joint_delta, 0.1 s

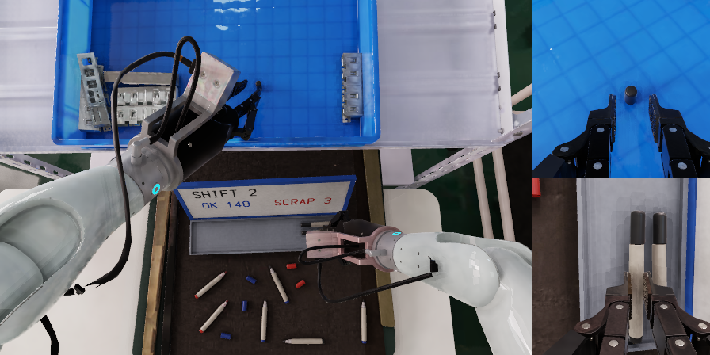R joints 90 -80 -98 25 -67 -50 -1, 503 -74 80, 15 32 -94, 98 8 18, 9. L joints -105 60 88 -68 115 31 -107, 718 88 361, 73 -36 -58, -50 -86 -9, 24. Camera 452 25 871, 22 6 -97, 5 -100 -5

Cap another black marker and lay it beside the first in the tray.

R497496503491502497494491 L501502500505498500501499
